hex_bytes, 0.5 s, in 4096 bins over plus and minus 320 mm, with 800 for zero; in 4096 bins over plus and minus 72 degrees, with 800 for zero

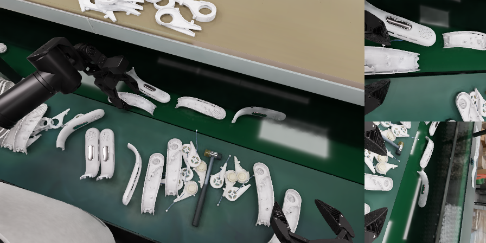R 268 544 38, -3 58 81, 100 0 4, 92. L -186 727 409, 47 87 -16, -32 0 -95, 64. Camera 759, 0 91 40, 100 0 0

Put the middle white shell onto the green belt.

80080080080080080000082C7F87B27FD8028014C5
